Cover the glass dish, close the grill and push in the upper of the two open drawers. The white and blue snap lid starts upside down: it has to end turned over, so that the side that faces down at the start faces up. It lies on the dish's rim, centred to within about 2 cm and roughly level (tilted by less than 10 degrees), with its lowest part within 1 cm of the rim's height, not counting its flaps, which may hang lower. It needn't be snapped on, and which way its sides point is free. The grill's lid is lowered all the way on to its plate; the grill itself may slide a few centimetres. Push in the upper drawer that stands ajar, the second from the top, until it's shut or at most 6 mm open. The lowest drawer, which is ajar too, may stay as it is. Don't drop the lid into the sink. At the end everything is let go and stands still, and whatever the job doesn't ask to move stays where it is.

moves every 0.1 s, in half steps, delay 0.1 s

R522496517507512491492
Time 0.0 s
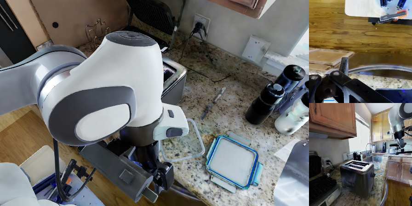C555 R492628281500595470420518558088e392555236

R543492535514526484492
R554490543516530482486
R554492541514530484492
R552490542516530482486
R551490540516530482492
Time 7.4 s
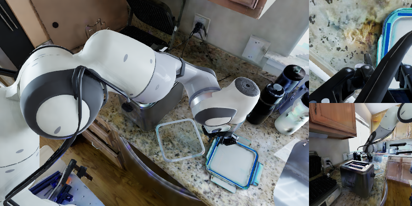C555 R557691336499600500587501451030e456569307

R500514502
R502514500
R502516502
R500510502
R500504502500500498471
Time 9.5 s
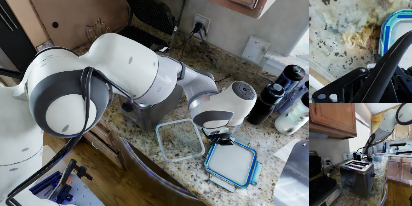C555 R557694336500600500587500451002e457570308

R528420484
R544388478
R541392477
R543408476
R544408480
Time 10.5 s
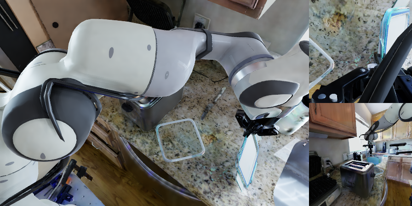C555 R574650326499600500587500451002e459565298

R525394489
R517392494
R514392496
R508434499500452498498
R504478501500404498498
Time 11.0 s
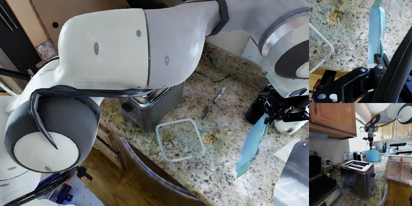C555 R578624324500600500590500457002e463565295

R504508499500388500498
R504500499500390500498
R502488500502388498498
R500492500502392498498
R502496500502434498498
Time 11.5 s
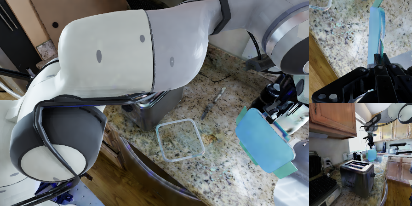C555 R578624324499600499585501552002e464565293

R504498498500434500498
R502496502500404500498
R502494502502388500498
R502494500502388500498
R502494500502392498498
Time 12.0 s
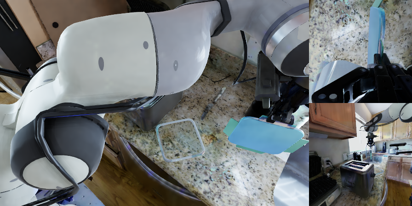C555 R578624324499600499519501598002e465565290

R502496502502434498498
R502496500502432498498
R502494500502402500498
R502496500502388500498
R502496498502394500498
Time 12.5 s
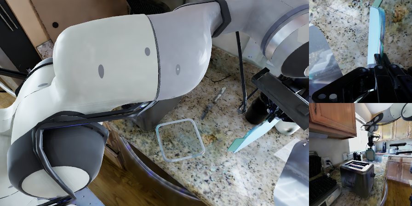C555 R578624324499600500440500580002e464564288

R502494500500434498498
R502494502500432498498
R500496502500450498498
R502498500502482500498
R502496500
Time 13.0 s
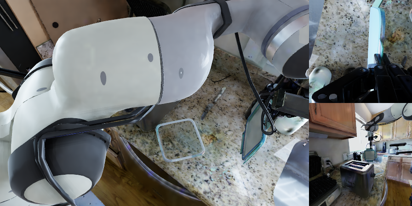C555 R579624324499600499406499533002e465563287

R501494504
R501494504
R502494502
hold
hold
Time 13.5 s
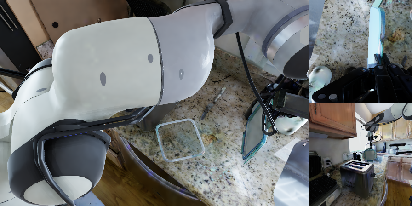C555 R579624324499600500405500533002e464562286

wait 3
R471504496497500492498
R442510491496498486498
R418512488496498482498
R420512486496498482498
R433516484493498481498
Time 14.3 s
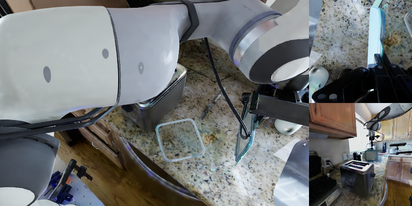C555 R568624323508600498405508531002e450553280

R432518489493498481498
R430520491493500481498
R432526489493500481498
R453548496493498479498
R470564502493498477498
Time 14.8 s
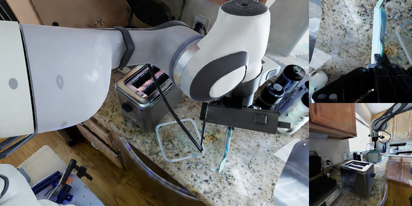C555 R551630320523597492408525530002e432546267

R465552511492500473498
R446530517490500469498
R428506519490498467498
R430506517490498469498
R436514520492496467498
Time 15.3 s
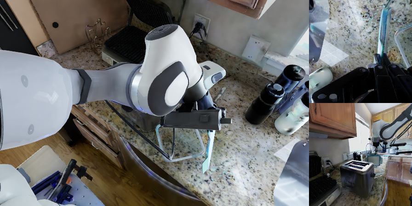C555 R539639323546588485416548526002e422545261

R438518522491494465498
R436526518491488463498
R440528516491484463498
R441534514493484463498
R443538511495484464498
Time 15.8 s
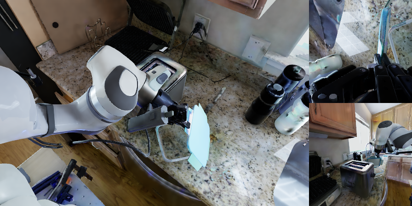C555 R523645328571568484433573514002e412545258

R446544507495484464498
R450546502495484462498
R454550500497486462498
R454556502497488464498
R456556504498492466498
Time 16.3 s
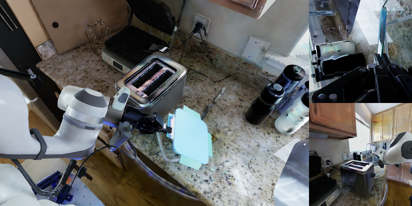C555 R510656329591542492458591503002e411546263

R457558508500496468498
R475534507499498480498
R481532507500498482498
R482526504500498482498
R470542504499498480498
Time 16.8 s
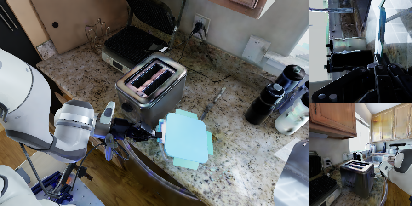C555 R502667330598521493479598501002e423547280

R482528504500500488498
R495512505501500492498
R490512501499498492498
R488522500499498492498
R490524503501498494498
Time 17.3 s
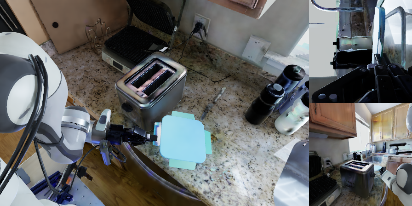C555 R499673330599510493490599500002e432553295

R495514505501500494498
R492512503
R492516503499498494498
R492514501
R494508501
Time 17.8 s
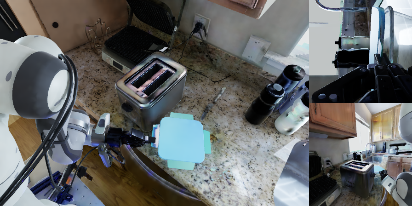C555 R497677330600505493495600500002e437558304

R496504502
hold
hold
hold
R498502502500500500522
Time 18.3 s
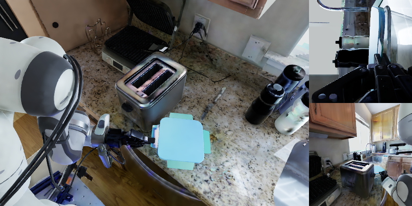C555 R497678330600504494496600500002e438560306

R498502502500500500522
R478498501500500500521
R455494498500500502512
R458474499502502514500
R478456499503504524500
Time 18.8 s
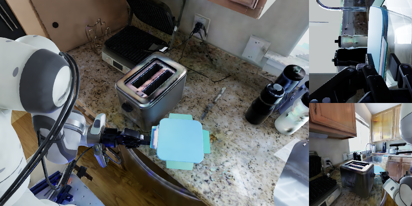C555 R492678331600506493494600500026e434558303

R502440500504506532500
R502440498502506534500
R500446500502506534500
R504444501504506534500
R504448498502506534500
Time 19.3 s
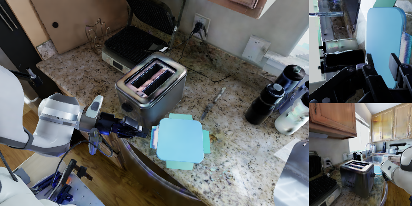C555 R491663332594534489467594505027e413546271

R502446498502506534500
R500468500501504520500
R498492500499500506500
R498512496
hold
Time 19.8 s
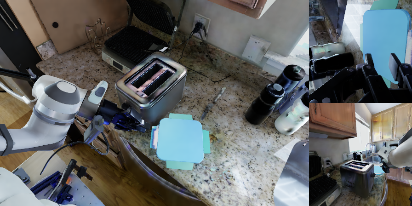C555 R491655331585550487450586507027e403547253

R502496500
hold
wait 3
R497454508489490495508
R492408515477482491508
R486380530474476489517
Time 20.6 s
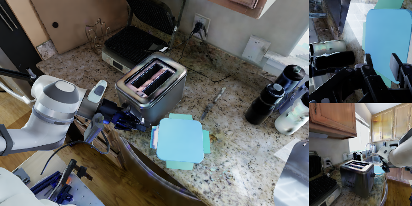C555 R491650333588547488453588500032e402548252

R481396537475476493512
R487426556481478496519
R490440566488480500510
R491466568492482501517
R492478566496484502509
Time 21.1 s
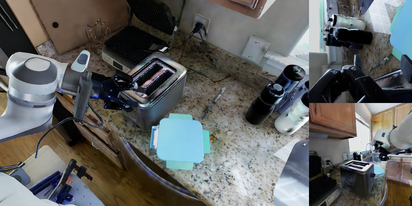C555 R487627346591541500461589476057e399550242

R493490568499484504514
R493490569501484504507
R495494569501484504511
R493498569503484506506
R493500571503484508509
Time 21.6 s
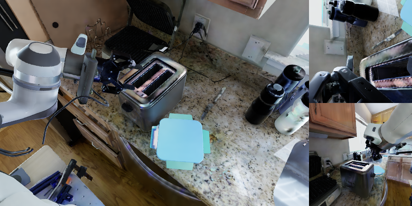C555 R485625363589543513462587470076e403548249

R495500569503484506505
R495502569503484506510
R495502571505484507500
R495502571505482507500
R495500571505482505500
